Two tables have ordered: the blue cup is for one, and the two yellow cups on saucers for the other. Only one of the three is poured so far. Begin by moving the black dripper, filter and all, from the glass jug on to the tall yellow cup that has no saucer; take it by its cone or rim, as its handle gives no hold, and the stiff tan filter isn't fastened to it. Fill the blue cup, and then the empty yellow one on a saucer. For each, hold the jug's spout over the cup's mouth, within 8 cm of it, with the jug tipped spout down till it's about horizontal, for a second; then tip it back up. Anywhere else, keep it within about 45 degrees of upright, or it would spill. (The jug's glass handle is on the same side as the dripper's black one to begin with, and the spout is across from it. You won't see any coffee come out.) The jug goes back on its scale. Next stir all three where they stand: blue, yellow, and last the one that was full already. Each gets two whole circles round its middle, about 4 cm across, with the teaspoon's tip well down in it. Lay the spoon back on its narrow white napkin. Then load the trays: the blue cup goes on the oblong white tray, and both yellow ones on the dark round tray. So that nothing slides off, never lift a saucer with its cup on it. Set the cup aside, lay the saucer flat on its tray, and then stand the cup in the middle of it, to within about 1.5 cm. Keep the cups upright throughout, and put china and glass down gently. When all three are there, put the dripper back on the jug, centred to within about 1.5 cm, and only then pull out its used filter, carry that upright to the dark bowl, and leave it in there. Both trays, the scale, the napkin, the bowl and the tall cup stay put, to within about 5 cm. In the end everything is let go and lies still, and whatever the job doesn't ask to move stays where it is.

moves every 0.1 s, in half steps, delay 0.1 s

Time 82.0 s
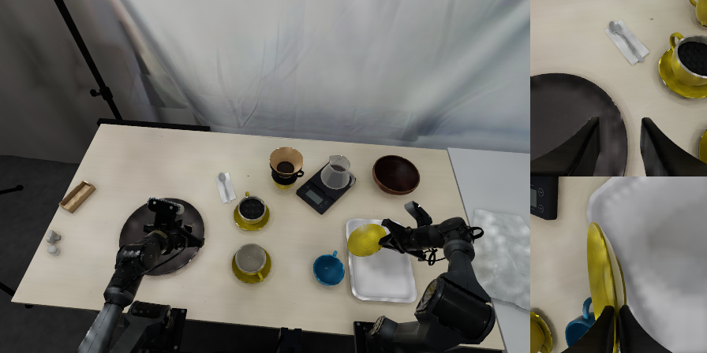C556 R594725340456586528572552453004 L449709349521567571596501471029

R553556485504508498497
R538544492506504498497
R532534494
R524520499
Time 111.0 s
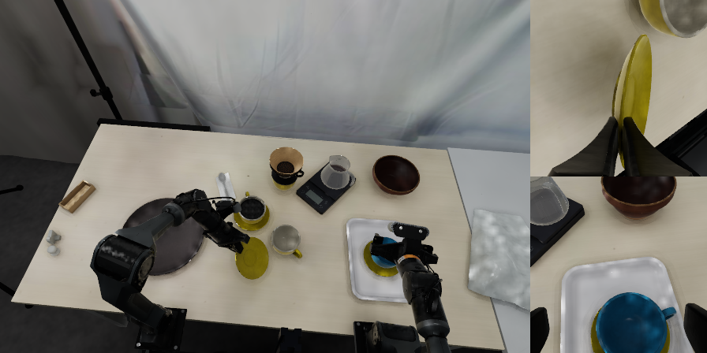C556 R594708338515566573598500480099 L481727339551585485580447472003

L371472529496426500498
L369482529496422498498
L373486529498420498498
L372490533500420498498
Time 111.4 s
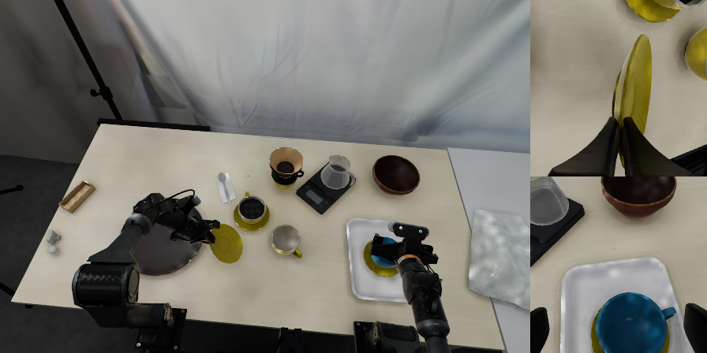C556 R594708338515566573598500480099 L460726345551585506585448510003

L370492537502418498498
L376504539502426498498
L386514537504436498498
L417528523504456498498
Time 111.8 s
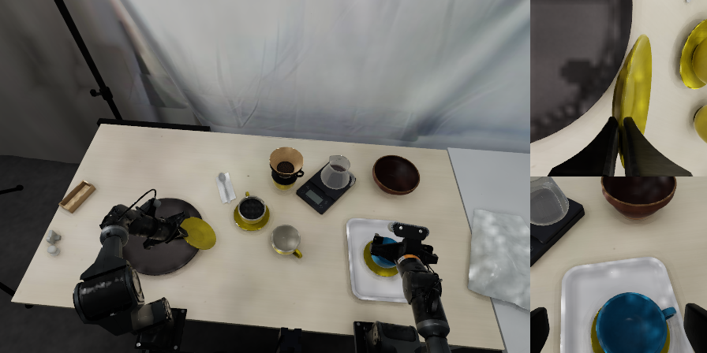C556 R594708338515566573598500480099 L439727350544586527574449544003

L443540511502472498498
L464538500502486498498
L474532493502494498498
L480522493
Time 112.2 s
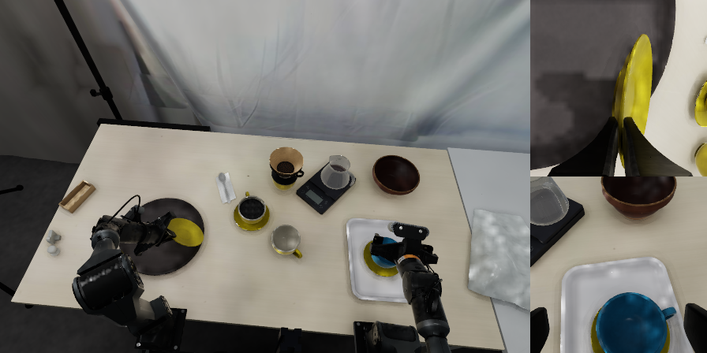C556 R594708338515566573598500480099 L432733351542585532567447551003

L479524491
L482520493
L484518493
L486516493
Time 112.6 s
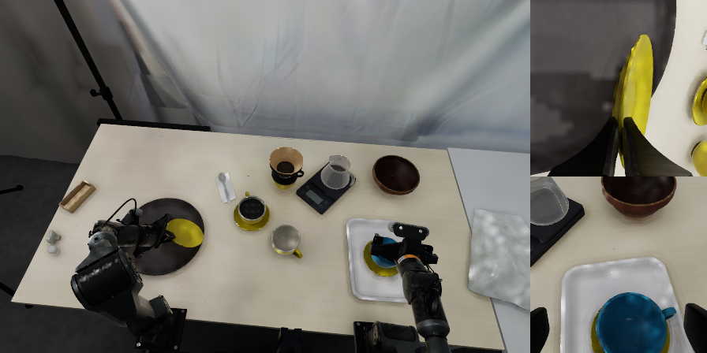C556 R594708338515566573598500480099 L432734350545583534566444551003

L486516493498500506498
L486516495498500506498
L486514495498500506498
L486514495496500506498
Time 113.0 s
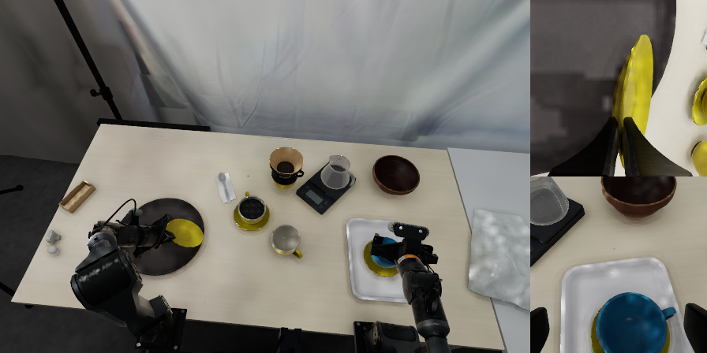C556 R594708338515566573598500480099 L432734350545583534566444550003

L486514495496498506498
L479524491496498506509
L475532485496498506500
L471542482496500506500
L473542482498502506509
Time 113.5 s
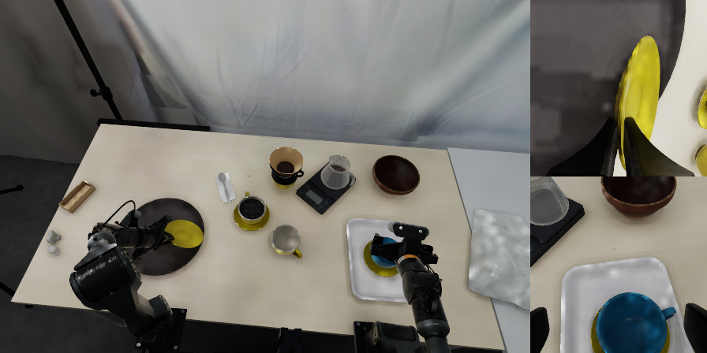C556 R594708338515566573598500480099 L430737349544583534565445552006

L475542481
L475542481
L475540483500502504509
L475540483
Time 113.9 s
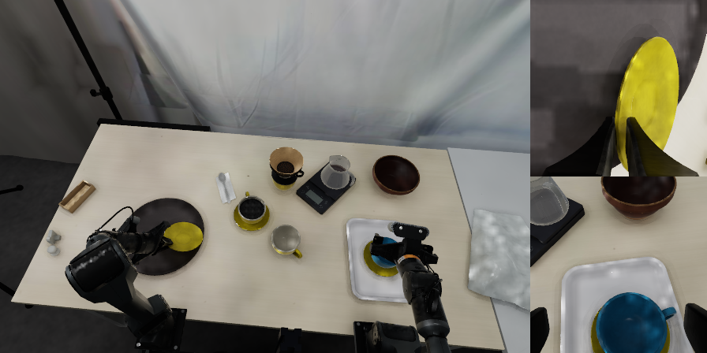C556 R594708338515566573598500480099 L428743347544583534565444552008

L477534485498502506500
L483526491500502506509
L485524491
L485522491
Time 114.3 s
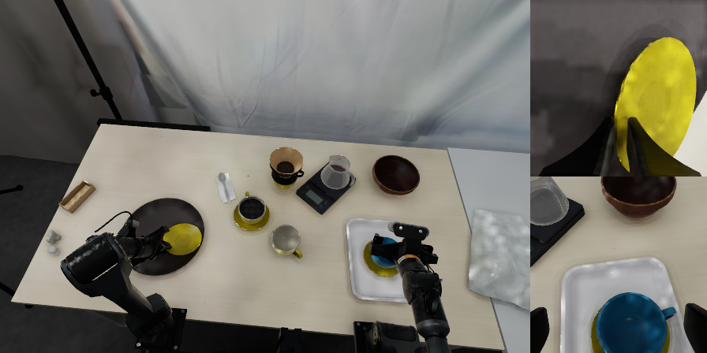C556 R594708338515566573598500480099 L426747346543584533567445550010

L488518493
L488518495
L490516495496496502509
L490512495
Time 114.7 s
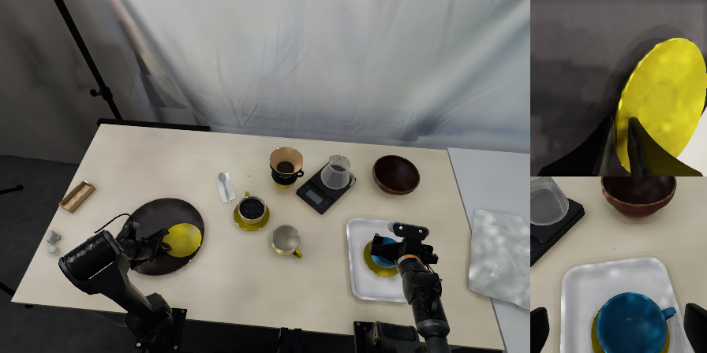C556 R594708338515566573598500480099 L426749345544584533567445549011

L490508497
L494504498
hold
hold
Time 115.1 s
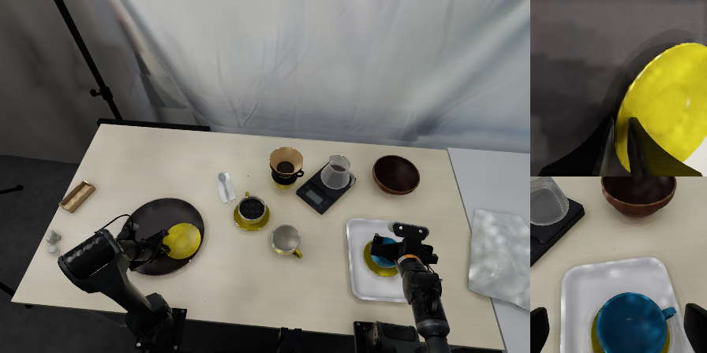C556 R594708338515566573598500480099 L424750345542585533568447551010

hold
hold
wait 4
L498498500500500500514
L498498500500500500510
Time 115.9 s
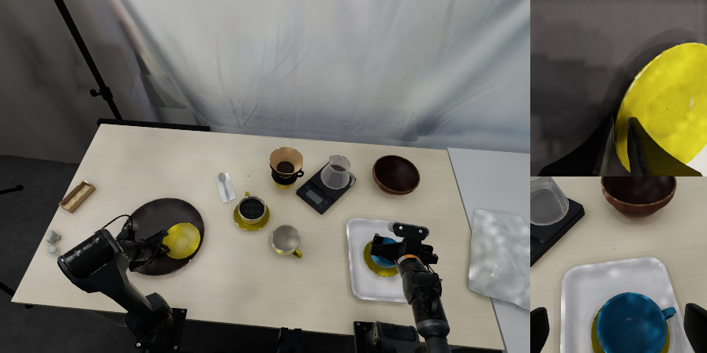C556 R594708338515566573598500480099 L424750345541585533567447552016

hold
hold
L492482492
L481466485
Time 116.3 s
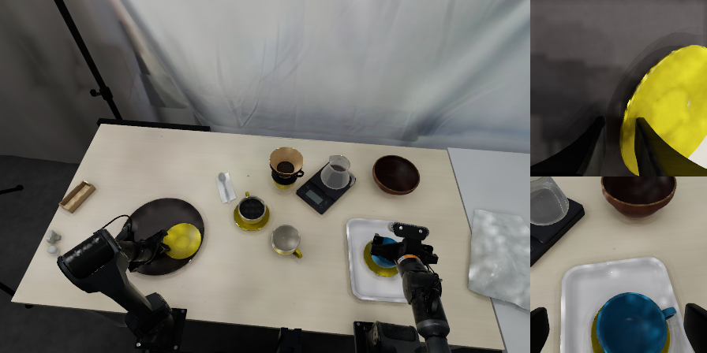C556 R594708338515566573598500480099 L424750344541585533567447553021

L485456485504506500500
L493452488506510502500
L528458506510530505500
L557462521512550507500
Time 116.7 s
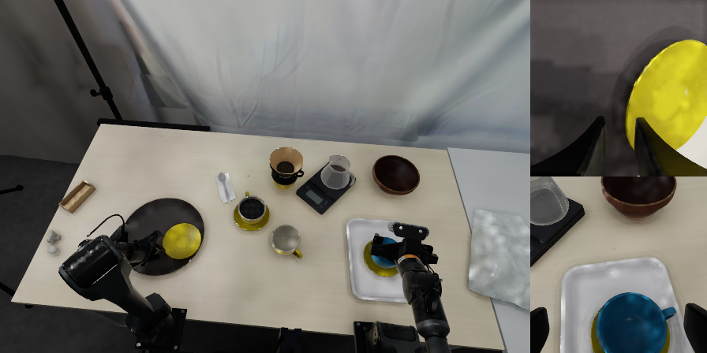C556 R594708338515566573598500480099 L422745342541585532570448549021

L582466533515568511500
L594468537517578513500
L598470538519584515500
L600472536521584517500
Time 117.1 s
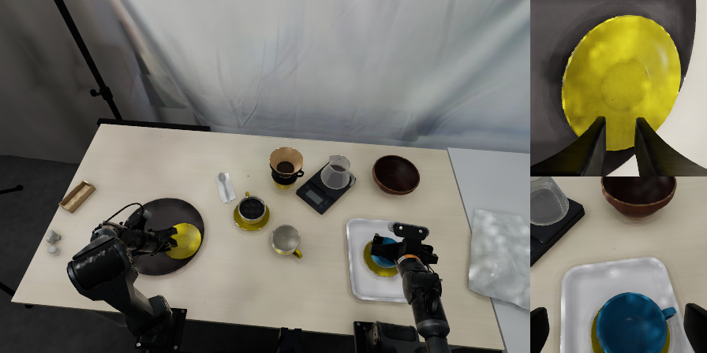C556 R594708338515566573598500480099 L435741348545587521586451514021

L602472532523584517500
L604474528523584517500
L606476524527582516500
L609476522529580516500
